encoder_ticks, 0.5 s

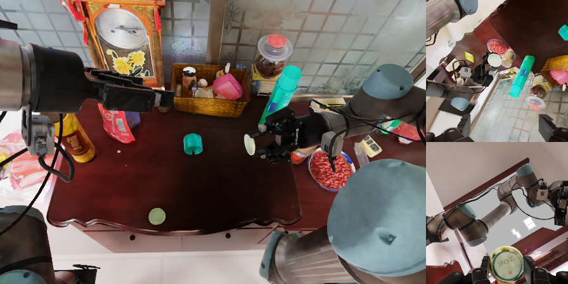R joints 63 -93 117 -24 -42 -59, 292 -126 441, -26 97 0, 49 13 86, 46. L joints 24 -133 118 -134 -89 -31, 273 67 631, 36 -78 -51, 67 60 -44, 87. Camera -10 14 959, 51 -8 -86, -3 -100 8
2766,989,3374,1778,1571,1372,46,2318,535,3395,518,1031,1696,87

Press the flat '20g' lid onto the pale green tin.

2766,989,3374,1778,1571,1372,6,2329,540,3303,665,1038,1696,88
